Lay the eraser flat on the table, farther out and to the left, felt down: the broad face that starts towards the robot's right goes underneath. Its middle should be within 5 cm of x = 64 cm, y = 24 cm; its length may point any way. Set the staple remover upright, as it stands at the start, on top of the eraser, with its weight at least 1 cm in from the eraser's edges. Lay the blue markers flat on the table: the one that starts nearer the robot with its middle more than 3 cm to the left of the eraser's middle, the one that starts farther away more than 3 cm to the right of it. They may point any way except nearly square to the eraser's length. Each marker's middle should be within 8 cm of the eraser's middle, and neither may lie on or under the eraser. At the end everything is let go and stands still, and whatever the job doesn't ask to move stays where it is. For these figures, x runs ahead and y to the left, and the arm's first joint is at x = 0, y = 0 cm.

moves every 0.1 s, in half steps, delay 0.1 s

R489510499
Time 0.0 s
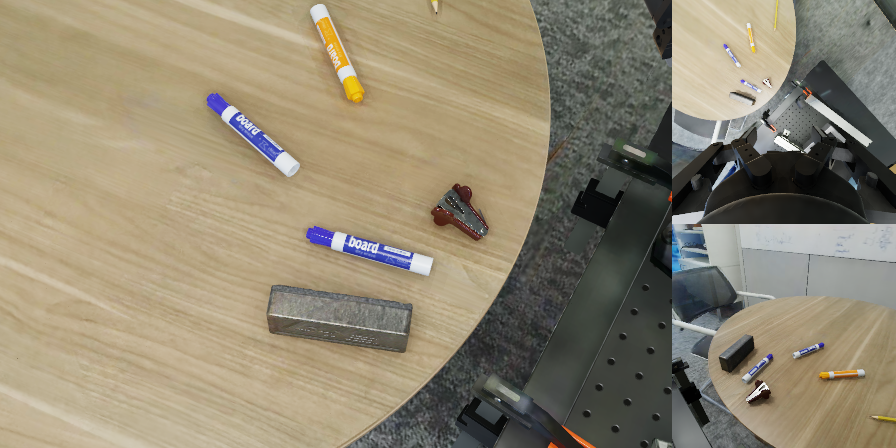C564 R559617334499600500597501524085

R479520497
R452550493500490500500
R433574488498480499500
R410600484498460499500
R402608482499446497500
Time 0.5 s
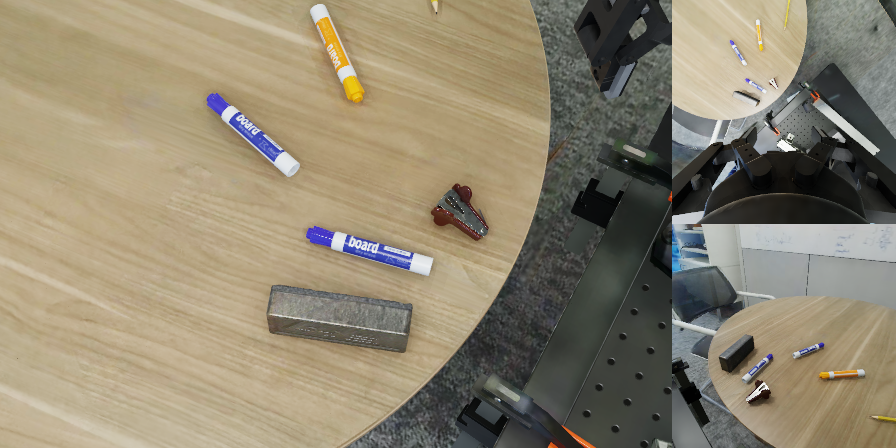C564 R549625333499600501595501532085

R399618481499428497500
R400620481499420497500
R405622481499414497500
R407624482499412497500
R413630483499416497500
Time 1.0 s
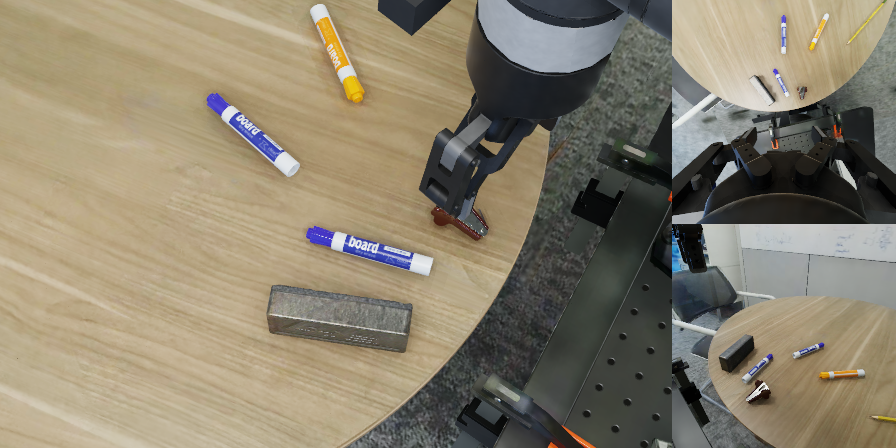C564 R526650330499600501563500578085

R419632484499422497500
R425634484499440497500
R430638484499452497500
R442630488498474499500
R452622490500486500500
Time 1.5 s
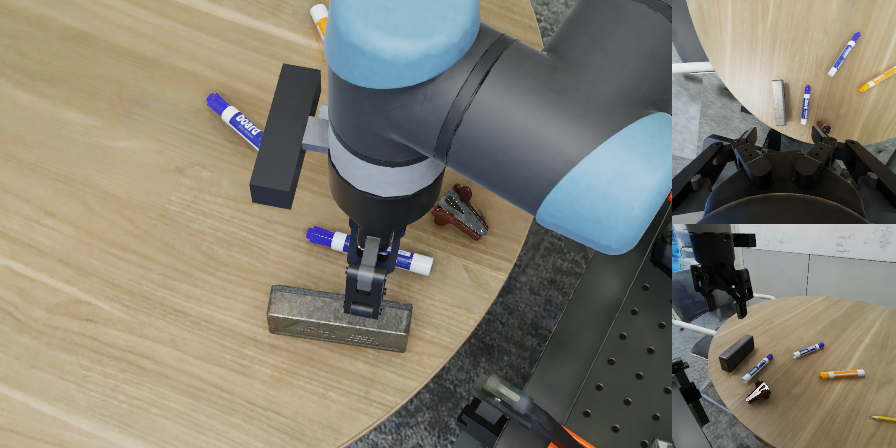C564 R507682327500600500515500599085

R469588492
R478562494
R493526497
R498514499
hold
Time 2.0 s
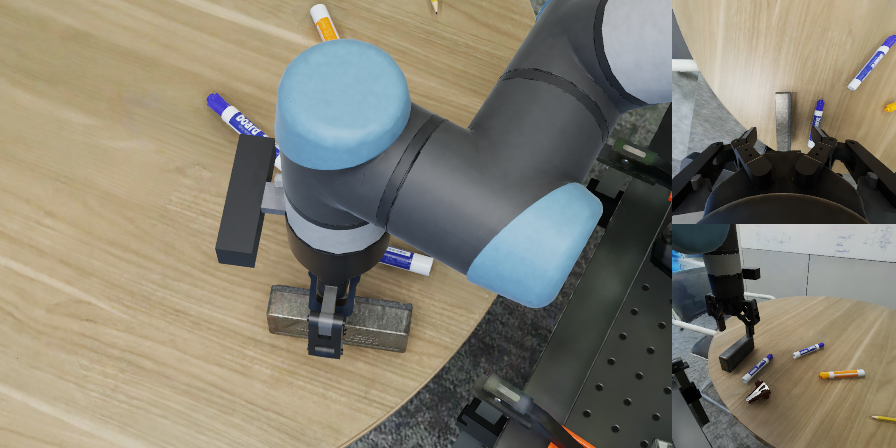C564 R502695327499600500514500599085

hold
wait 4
R504514497498500499488
R504526497498500499488
R502546496500500500470
R501556498500500500481
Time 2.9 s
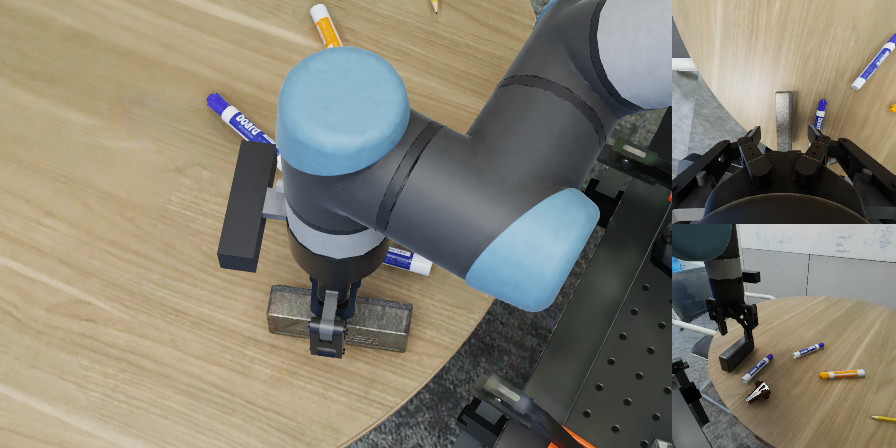C564 R502698326500600500514500599071

R503550499500500500483
R503536499
R503520499
R503514499
R503506499500500500492
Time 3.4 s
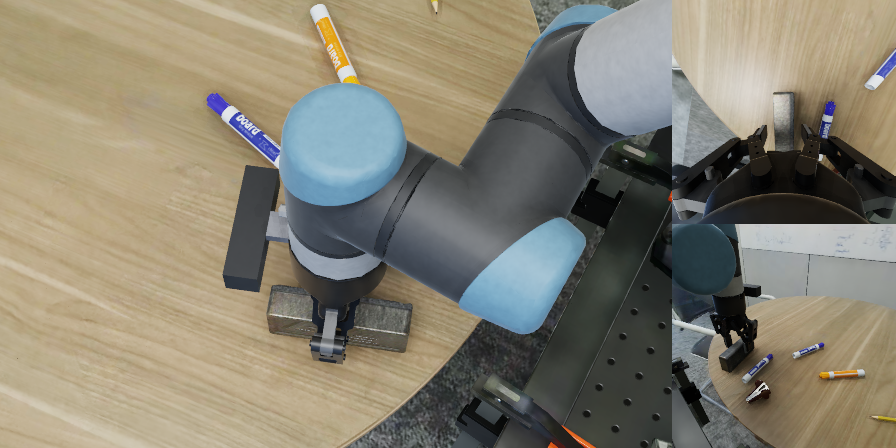C564 R502706326500600500514500599054

R503504499500500500492
R503500499501500498486
R503500499501500498493
R501496498500500500460
R497492501499500502461
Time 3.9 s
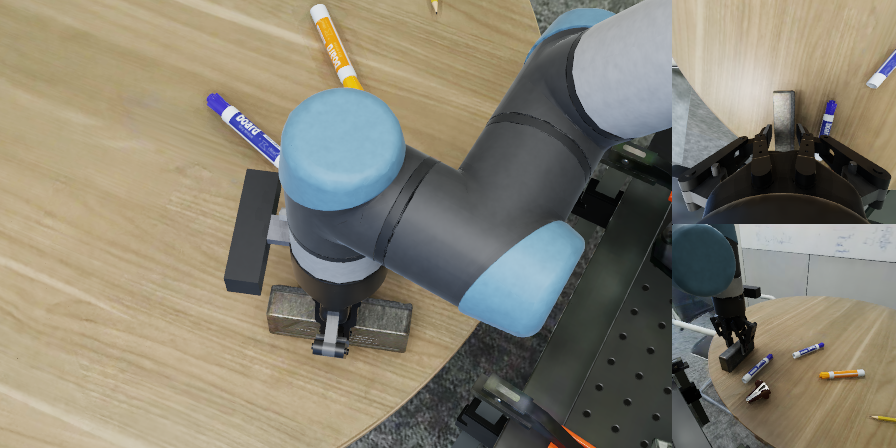C564 R502706326500600500514500599038

R500492500500500500463
R499496502500500500474
R499496502500500500473
R497496501500500500473
R499496502
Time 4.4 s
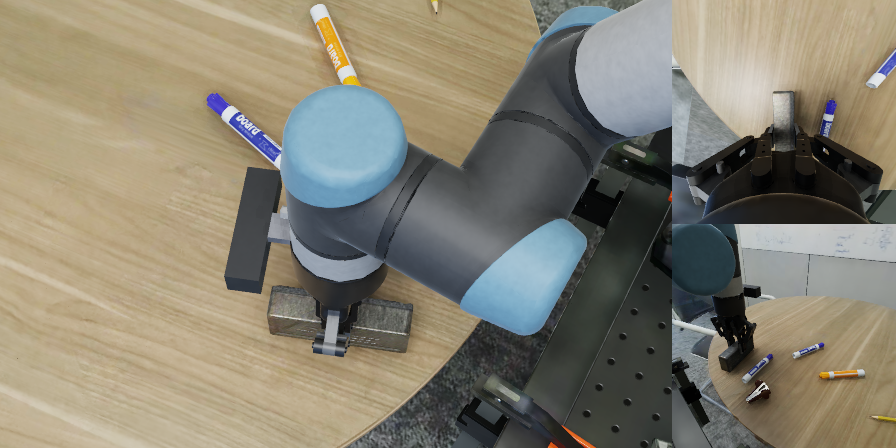C564 R502706326500600500514500599027

R497496501
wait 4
R499486502
R499474502
R487456500497500501490
R474448499496502503490
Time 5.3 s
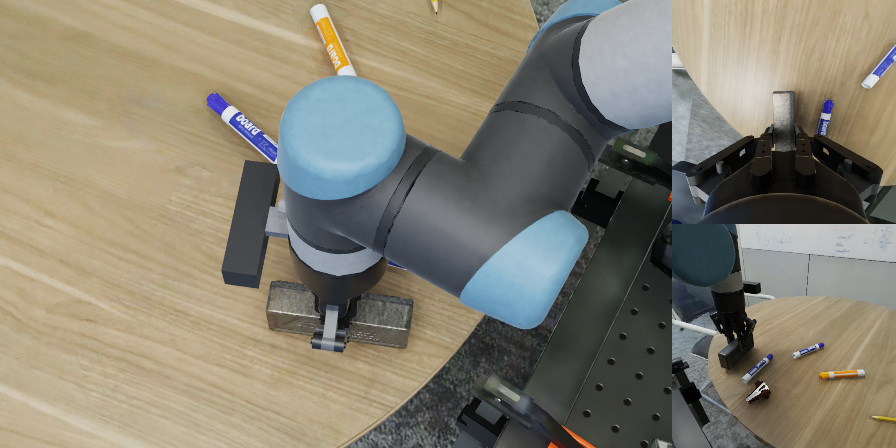C564 R502702326500600500514500599027

R443458495479510508490
R424474493464518514490
R405496490439528522490
R401504490425536527490
R396512490415540530490
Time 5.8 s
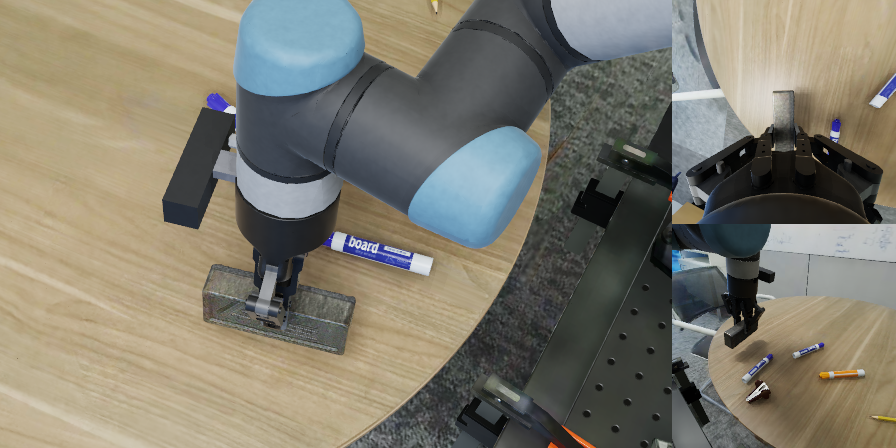C564 R485696324486594469526534590027

R393514491416542528490
R397522493431534525490
R396526495448526517490
R425528495473512509490
R450524498488506503490
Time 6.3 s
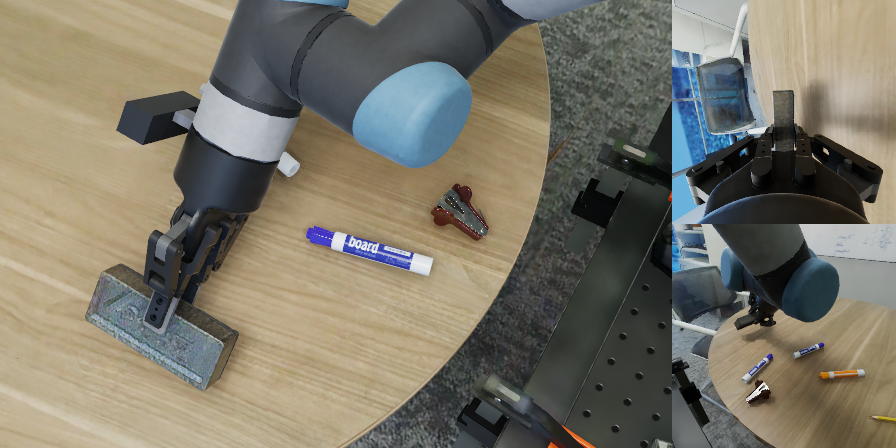C564 R464699323461566437534575557027

R483516499
R492510498
R502506496
R502506496
R501506498
R501506498
R501504498
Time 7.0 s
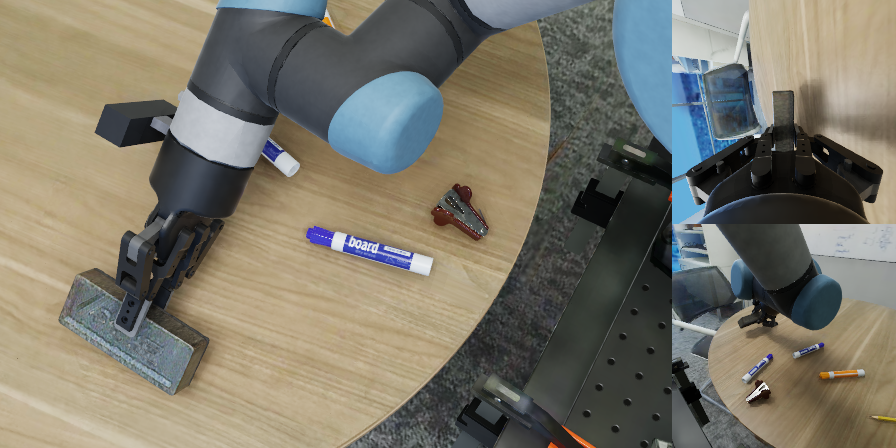C564 R459701323459564435534577555027

hold
hold
R501510498
R501520498
R501524498
R500522500
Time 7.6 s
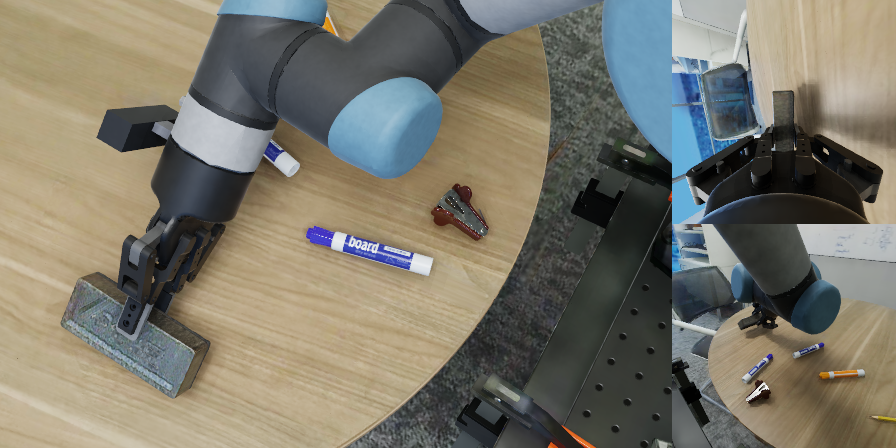C564 R459703323459564435534577554027

R500514500
R500510500
R500504500500500500514
R500502500500500500506
R500500500500500500519
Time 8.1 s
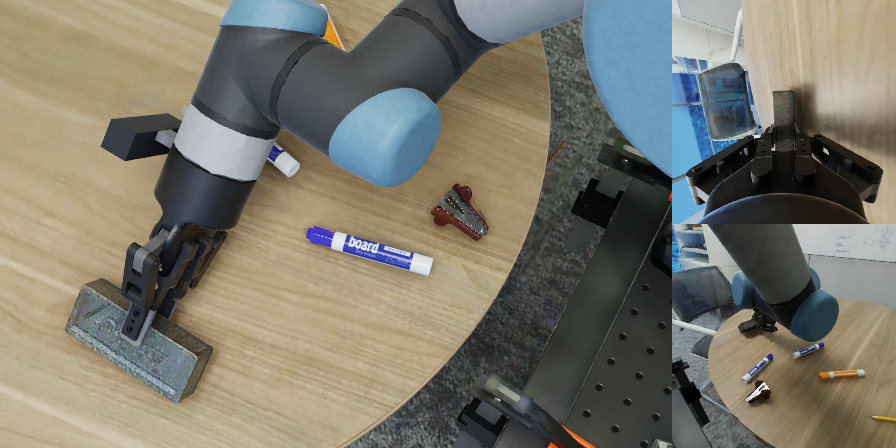C564 R460706323459564435534577554030

R500500500500500500512
R505500509500500500510
R509500518
R515500525
R518498528
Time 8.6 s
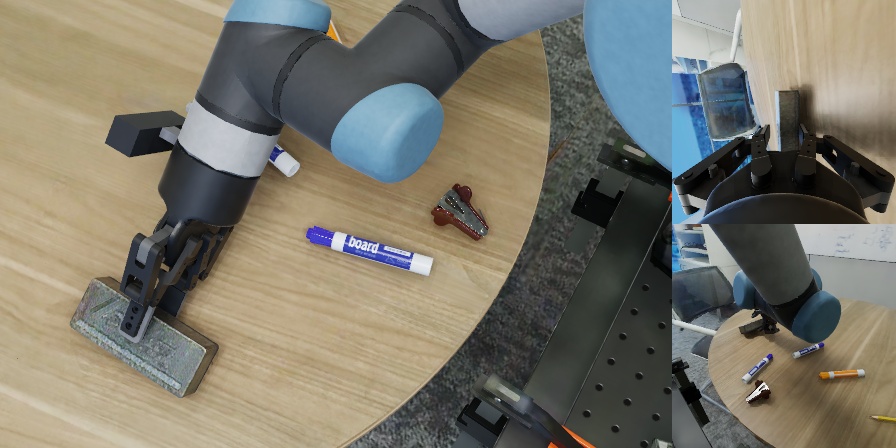C564 R461706324459564435535577554045

R517496530
R515496529
R509496518
R504496511
R499494506
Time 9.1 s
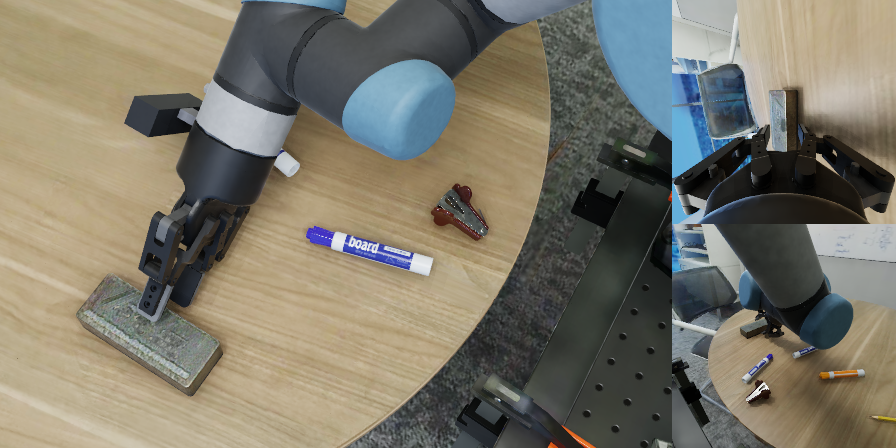C564 R464707328460564435535577554045

R499494506
R500494504
R500494504
R500496504
hold
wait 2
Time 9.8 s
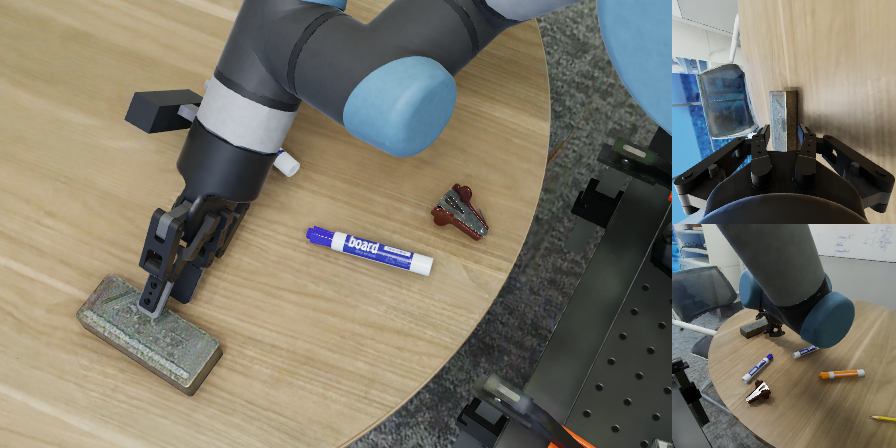C564 R464706329459564435534577554045

hold
R504488511
R508476520
R520458547510502494500
R528450567518504486500
R534458596541508471500
R537474608556512458500
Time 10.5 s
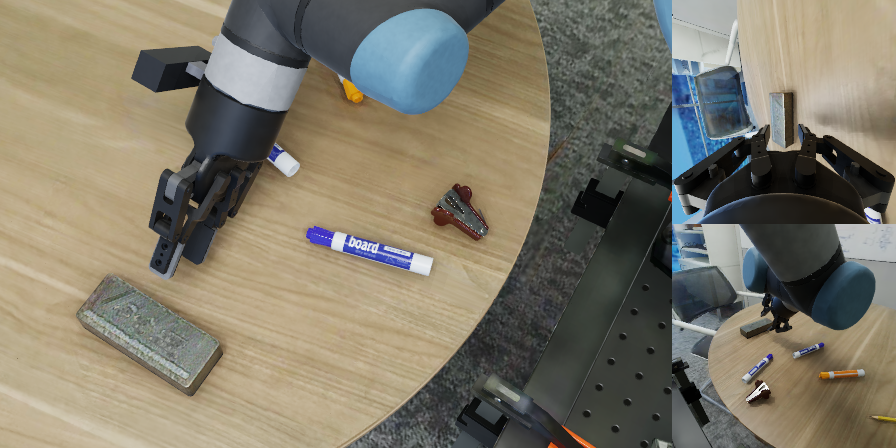C564 R468699338462571441539570559045

R540496625575518445494
R542508631579520440494
R539516632571518448492
R538516629556514458500
R529516593528508478500
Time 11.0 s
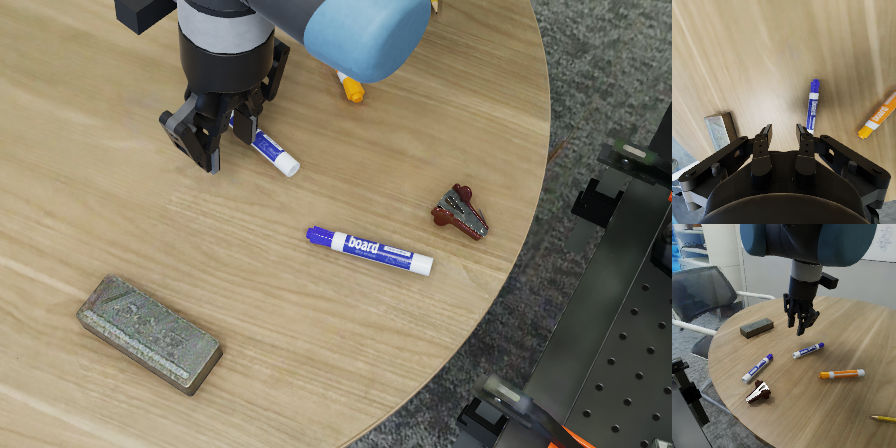C564 R478699369496600495565506575037

R517514561511504490500
R507510523
R502508510
R500508500
R501508498
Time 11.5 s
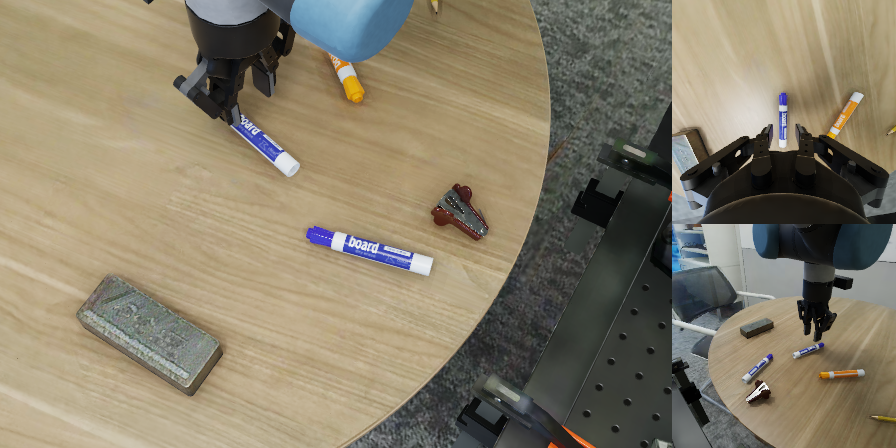C564 R480700377500600500567500574037

R501506498
hold
hold
R499514497500502500500
R498526495500506500500
R498546495500506500500
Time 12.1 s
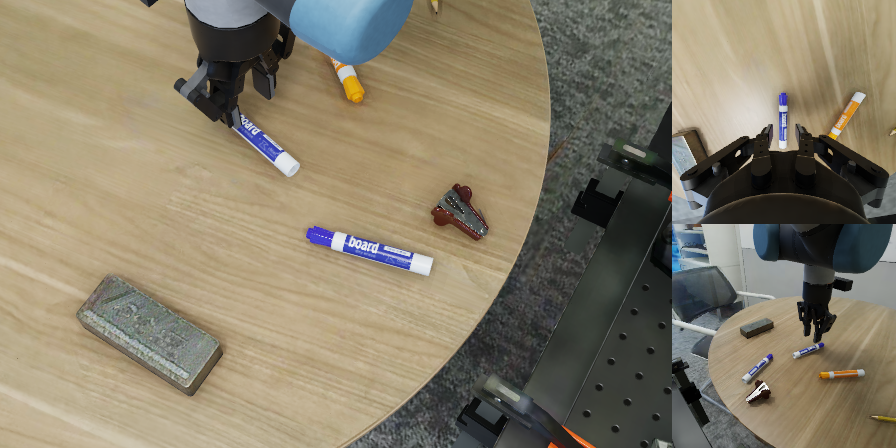C564 R480702377500600500567500574037

R501556494
R502550496
R503536495
R502522496
R502516496
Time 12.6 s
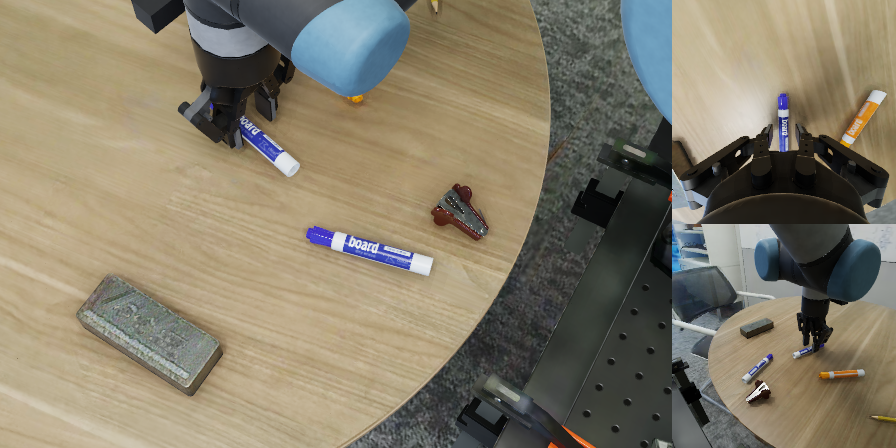C564 R480711377500600500569500573037

R502508496
R500504496
R500502496500502500489
R502500496500502500489
R501496498500500500465
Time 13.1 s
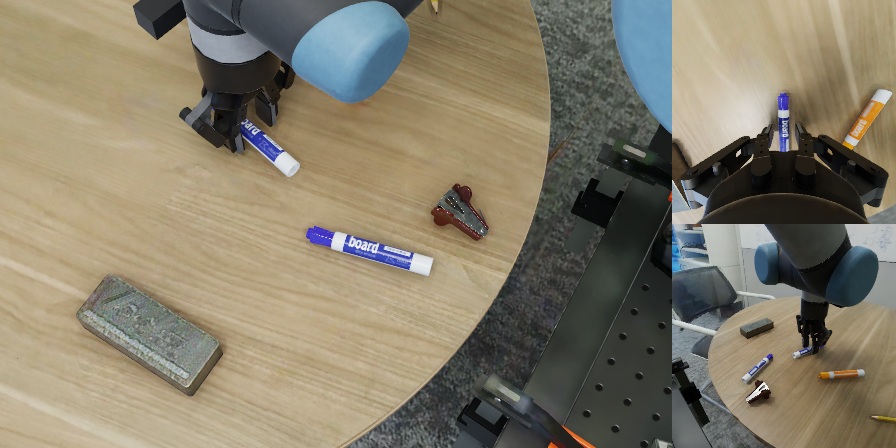C564 R480712377500600500569500572031

R500492500500500500475
R498492499500500500477
R497492501500500500484
R497494501500500500484
R496494503501500503484
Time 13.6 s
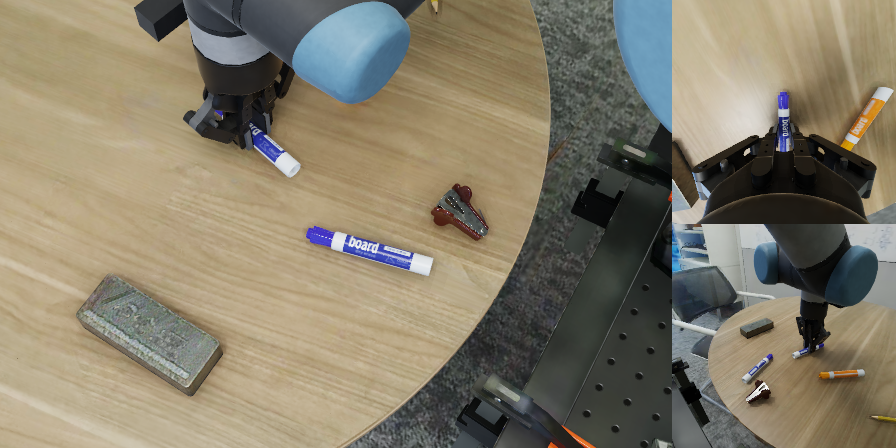C564 R480712376501600500569500572016

R496494503
R496494503
R499494502
R499496502
hold
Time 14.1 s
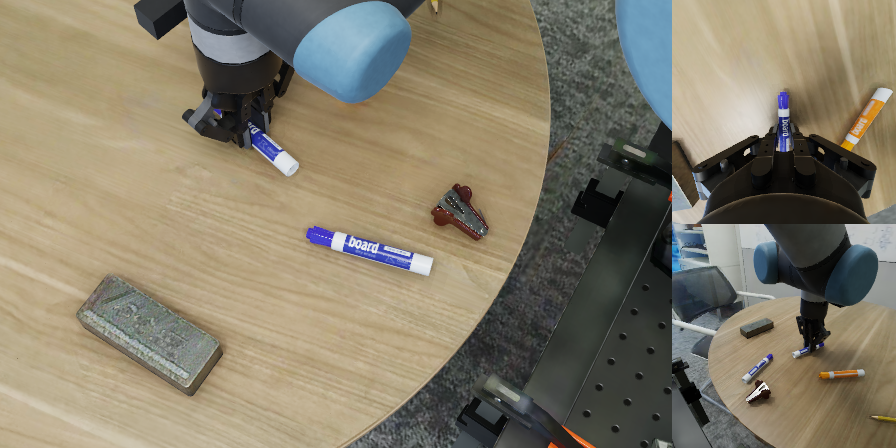C564 R480711376500600500569500572016

hold
hold
R502486501
R502474501
R499450493
R496438485
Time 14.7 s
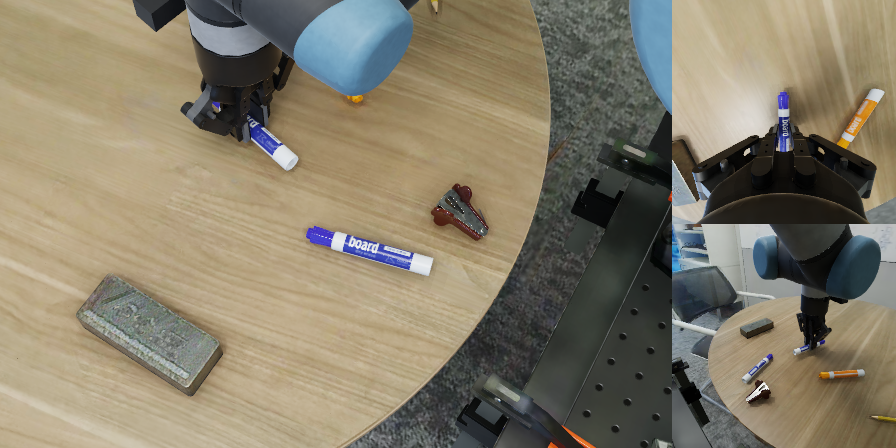C564 R480708376500600500569500572016

R490436466498498499490
R486448451498496499490
R476470424500488500490
R471484407500482500490
R465502382501476498490
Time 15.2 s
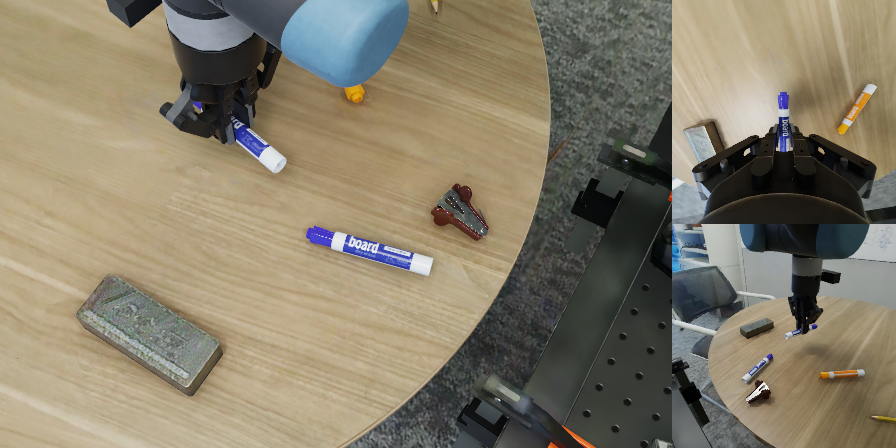C564 R477697367500600500566500575016

R464508370501474498490
R464518375500480500490
R469522388500486500490
R479522423
R488522446
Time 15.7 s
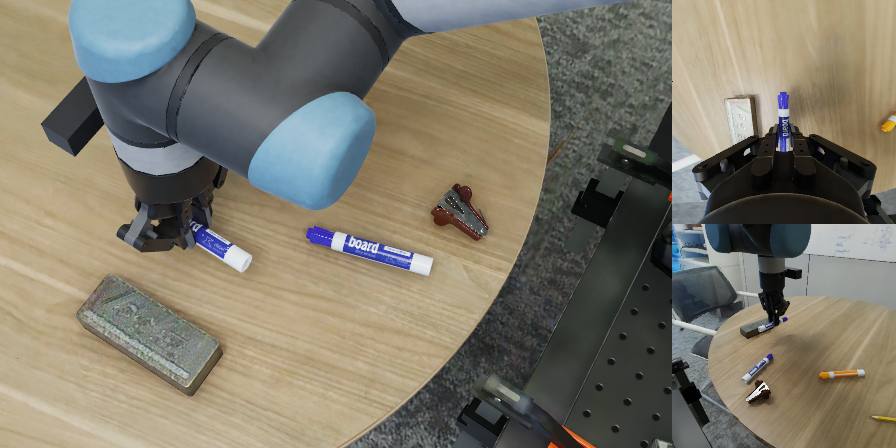C564 R468699339500600501553500585016

R498516477
R502512487
R504510495
R504510495
R504506497
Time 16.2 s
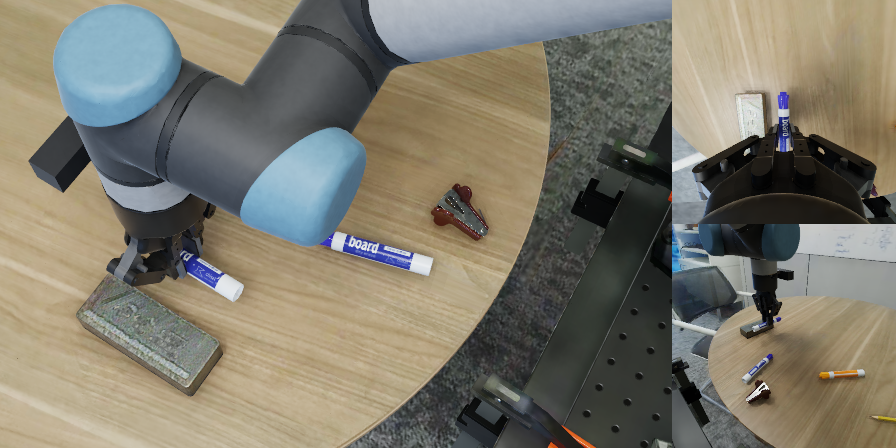C564 R468701337500600501553500585016

R501504498
hold
hold
hold
hold
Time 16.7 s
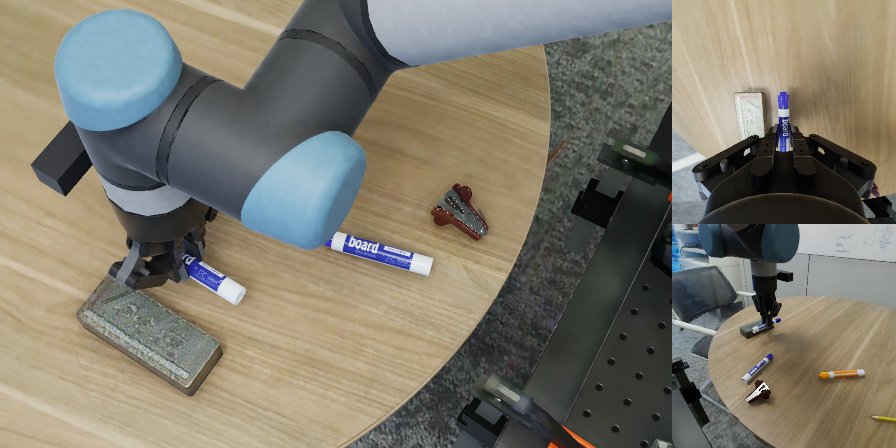C564 R468701337500600500553500585016

R500510500
R501522498500498500490
R501538498
R501548498
R500542500
R500532500
R500516500
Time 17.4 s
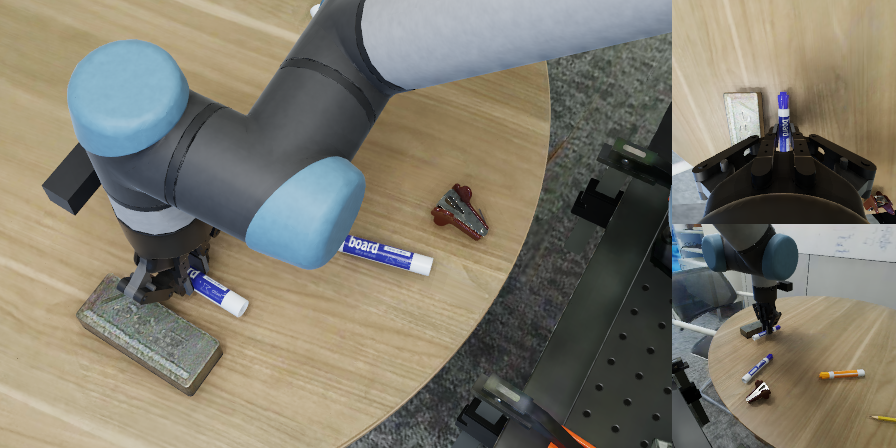C564 R468709337500600500553500585016

R500512500
R500504500500498500514
R500504500500498500514
R500500500500498500514
R500500500500500500507
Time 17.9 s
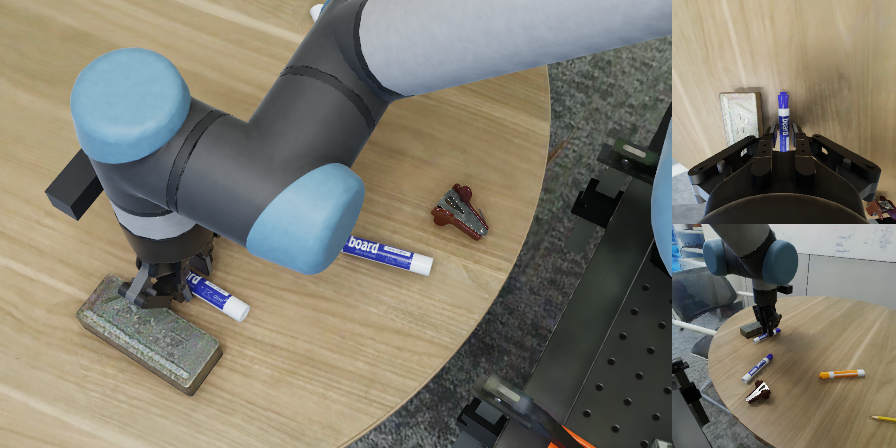C564 R468711337500600500553500585027

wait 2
R500486500
R500474500
R502444501
R504426502
R523422507499496502500
